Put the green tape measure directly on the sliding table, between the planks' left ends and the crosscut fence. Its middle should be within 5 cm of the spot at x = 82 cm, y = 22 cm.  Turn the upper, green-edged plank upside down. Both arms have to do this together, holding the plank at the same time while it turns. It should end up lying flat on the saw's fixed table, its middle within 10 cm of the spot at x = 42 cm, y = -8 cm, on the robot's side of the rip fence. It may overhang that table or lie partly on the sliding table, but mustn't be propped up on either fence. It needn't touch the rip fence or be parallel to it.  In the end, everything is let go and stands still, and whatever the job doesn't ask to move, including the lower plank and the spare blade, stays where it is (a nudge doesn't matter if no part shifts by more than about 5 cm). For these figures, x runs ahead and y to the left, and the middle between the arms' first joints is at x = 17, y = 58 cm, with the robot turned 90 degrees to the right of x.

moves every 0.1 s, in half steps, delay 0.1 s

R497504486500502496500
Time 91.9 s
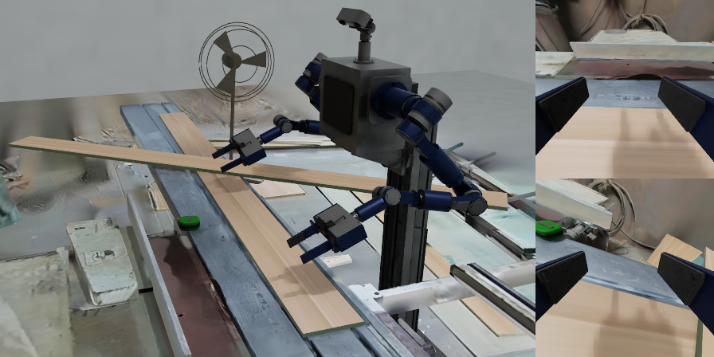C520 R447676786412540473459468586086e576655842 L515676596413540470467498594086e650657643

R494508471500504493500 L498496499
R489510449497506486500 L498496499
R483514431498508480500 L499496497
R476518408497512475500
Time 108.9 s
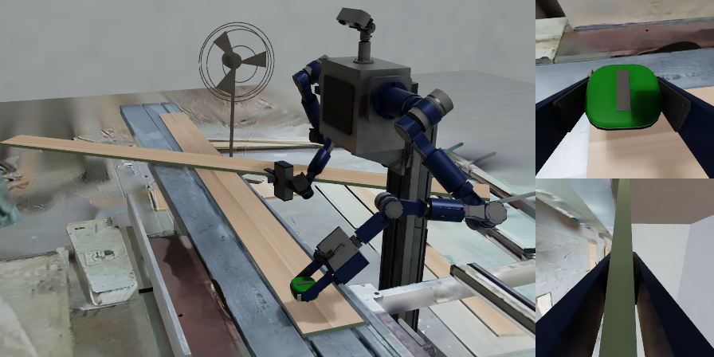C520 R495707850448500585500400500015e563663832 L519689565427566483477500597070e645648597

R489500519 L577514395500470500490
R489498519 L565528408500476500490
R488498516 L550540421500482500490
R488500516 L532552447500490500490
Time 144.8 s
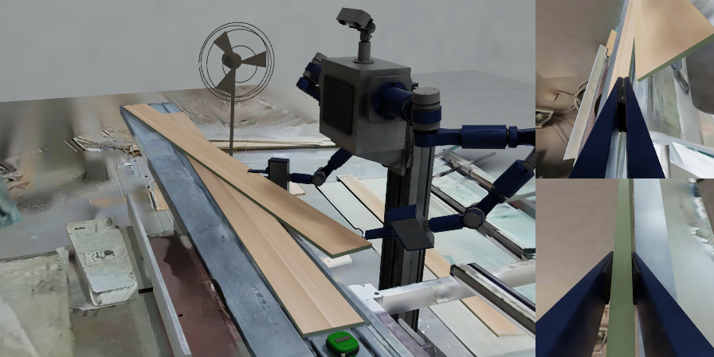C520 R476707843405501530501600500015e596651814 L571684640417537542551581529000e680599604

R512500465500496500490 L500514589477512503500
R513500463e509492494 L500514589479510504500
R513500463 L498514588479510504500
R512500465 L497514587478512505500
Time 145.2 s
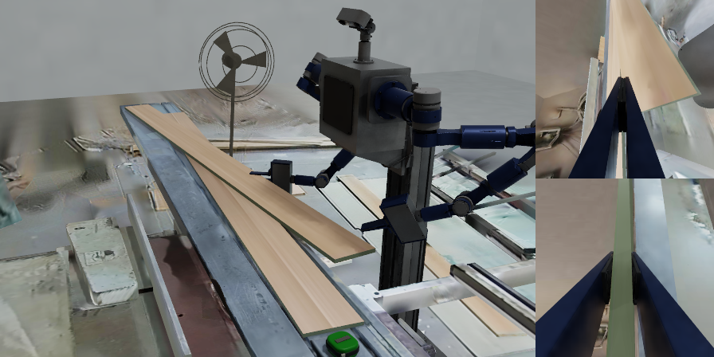C520 R478707836404501529501600500015e598650812 L571687660420542544551586510000e683604615

R512500465500498500490 L497516587478512505500
R512500465 L498516588479512504500
R512500465 L498514588479510504500
R513500463500496500490 L498512576482510503500
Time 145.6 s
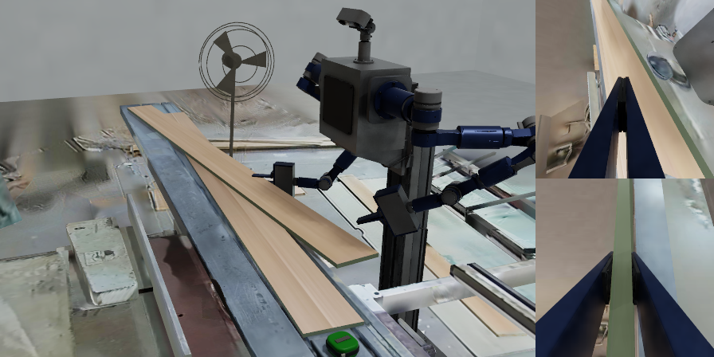C520 R481707829404501528501600500015e599649808 L571690680423546544547588491000e685609628

R513500463 L498510564485508502500
R509500470 L498508553486506503500
R507500476 L499508541489504503500
R506500483 L500506528493504500500
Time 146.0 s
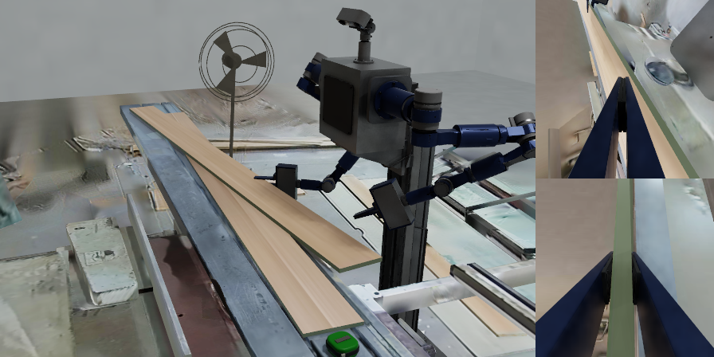C520 R483707822404501527501600500015e600648805 L571692693424550543544587478000e685611641

R503500488 L499502518
R501500494 L500500507
hold
hold
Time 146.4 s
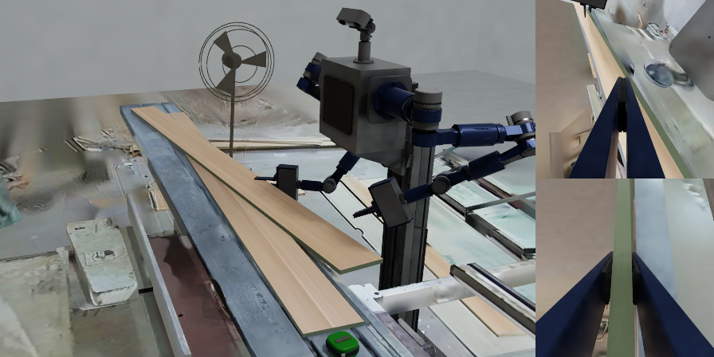C520 R484707820404501527501600500015e600648804 L571693697425551543544586475000e684612645

hold
L490516501499498502500
L480532502499496502500
L471552499500492500500
L466570498500492500500
L468552495
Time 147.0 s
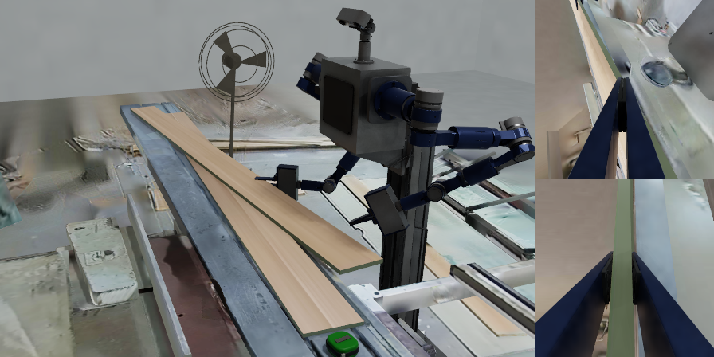C520 R484707820404501527501600500015e600648804 L567702697424551540545586476000e682618649

L474530489
L478514489
L478502489
R501500494 L487500487
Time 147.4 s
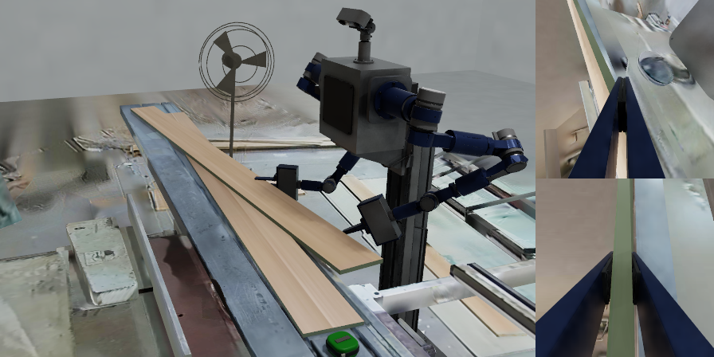C520 R484707820404501527501600500015e600648804 L562708695423551538545586477000e678626650

R503500488 L494502487
R505500484500498500490 L492500481
R505500480 L489500475500502500500
R506500475500496500490 L489500468
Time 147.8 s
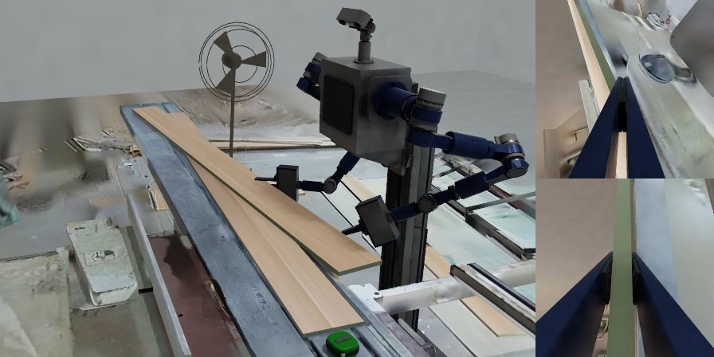C520 R484707818403501526501600500015e600647803 L560708692423551539545586476000e677629645

R508500475 L487498464499504502500
R510500471 L488498462
R510502468500498500490 L490500459500504500500
R510500468500496500490 L492500460
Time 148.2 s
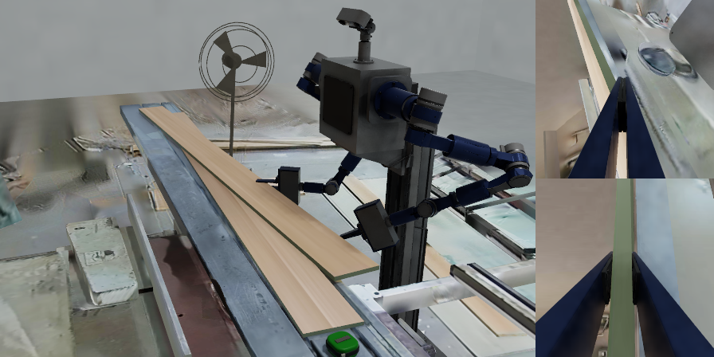C520 R486707812403501524501600500015e600647801 L558708684424551541544586475000e676632634

R510498468 L492498460500504500500
R510498468 L493500461
R511500467500496500490 L492500460499504502500
R510500468 L489500461500504500500
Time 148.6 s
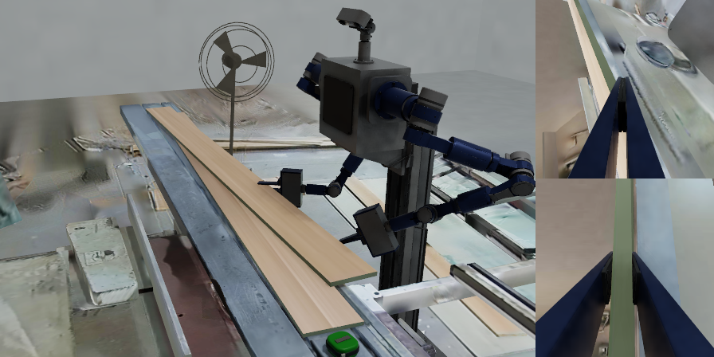C520 R487707805403501522502600500015e601646798 L556708676425551543544586474000e673633621

R510498468 L490500459500504500500
R510498468500498500490 L492498460
R510500468 L490498462500504500500
R510500468500496500490 L490500462
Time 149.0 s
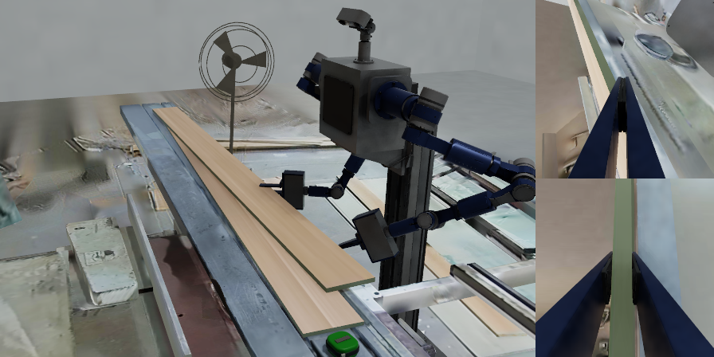C520 R489707798402502521502600500015e601645796 L555709667427551545543586473000e670633610

R511498467e500500500 L490500459500504500500
R511500470 L490500459
R510500468499498502490 L489498461499504502500
R508498475 L492498467
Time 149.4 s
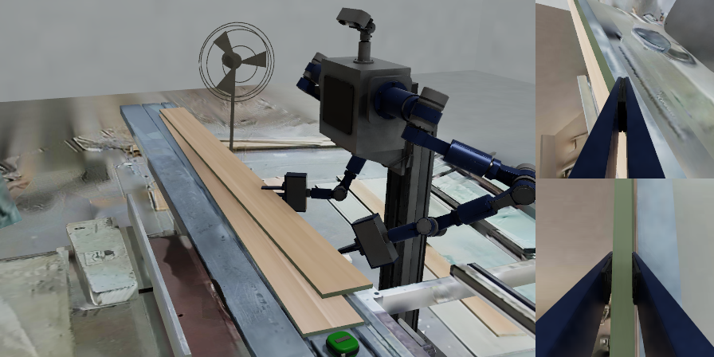C520 R491707791402502519502600500015e601645794 L553709659428551548542586472000e667631601

R508498479500498500490 L491500472500502500500
R505498484 L492500481
R503500490 L495500485
R503500495 L498498492
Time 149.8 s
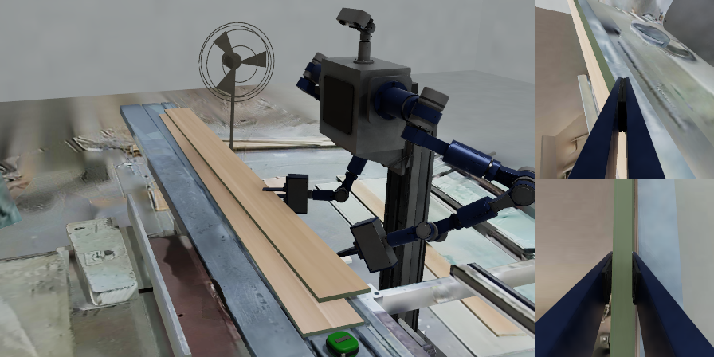C520 R492707787402502518502600500015e601645793 L552709654429551549542586471000e664630596

hold
hold
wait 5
R502498501500498500514 L500500500
R503498499500498500509 L503500499
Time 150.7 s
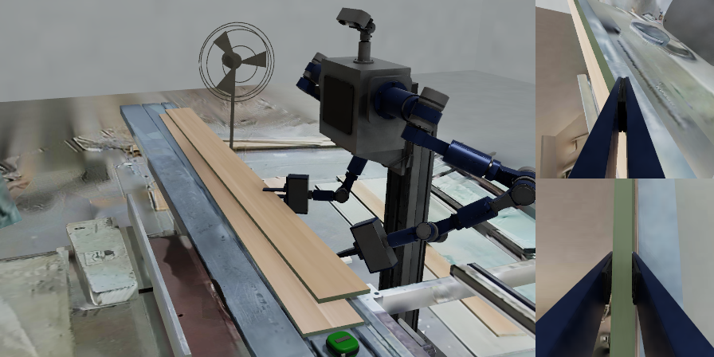C520 R493707787402502517502600500019e601645793 L552709653429551549542586471000e664630595

R509498501 L507498504
R513498506 L513498510
R524500507 L515496514
R533500511 L516496519
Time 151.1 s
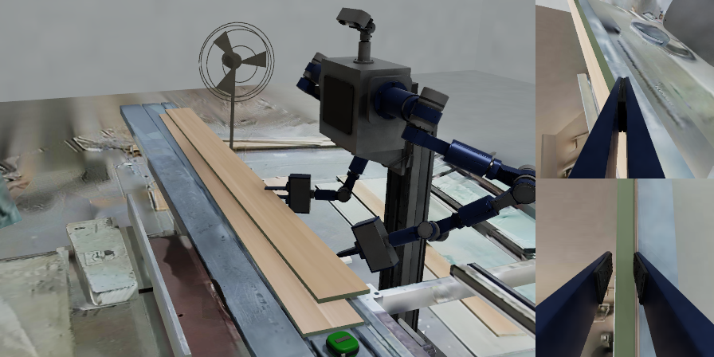C520 R495706787401501517501600500024e602644793 L553708654428551548542586471000e666629597

R538500518 L517496522
R542500523 L517494522
R524500514 L509496512
R505500503
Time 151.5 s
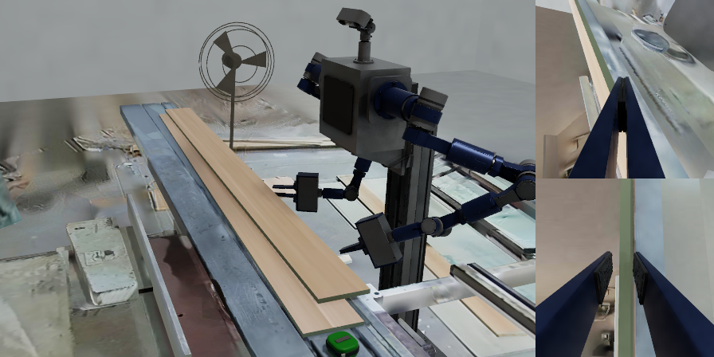C520 R503707790401502517502600500024e604641795 L556707658428550548541586471000e669628601

hold
hold
R495500516500500500529 L498500508502502501540
R490500532500500500529 L495500516502504501540
